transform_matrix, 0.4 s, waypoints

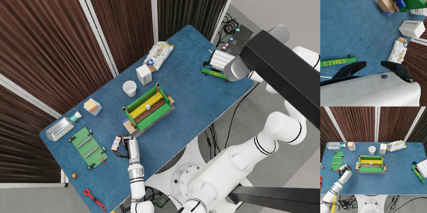R 405 -320 243, 39 22 -90, 72 54 44, 28, tips -9 75 129, -9 126 135, -15 88 81, -33 87 76, -52 92 73. L 403 248 160, 80 50 -34, 53 -85 0, 63, tips -7 58 139, -7 140 147, 6 89 89, 23 90 84, 42 97 82. Camera 139 207 1201, 26 -21 -94, -64 -77 0
right matrix: -0.575 0.719 0.390 0.405 0.816 0.537 0.215 -0.320 -0.055 0.442 -0.895 0.243; gripper: 0.028; thumb: -0.009 0.075 0.129; index: -0.009 0.126 0.135; middle: -0.015 0.088 0.081; ring: -0.033 0.087 0.076; little: -0.052 0.092 0.073
left matrix: 0.293 0.528 0.797 0.403 0.181 -0.849 0.496 0.248 0.939 -0.001 -0.344 0.160; gripper: 0.063; thumb: -0.007 0.058 0.139; index: -0.007 0.140 0.147; middle: 0.006 0.089 0.089; ring: 0.023 0.090 0.084; little: 0.042 0.097 0.082

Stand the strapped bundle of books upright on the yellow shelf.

right matrix: -0.297 0.852 0.431 0.381 0.942 0.187 0.280 -0.455 0.158 0.489 -0.858 0.275; gripper: 0.035
left matrix: 0.336 0.197 0.921 0.451 0.065 -0.980 0.186 0.103 0.939 -0.002 -0.343 0.210; gripper: 0.017
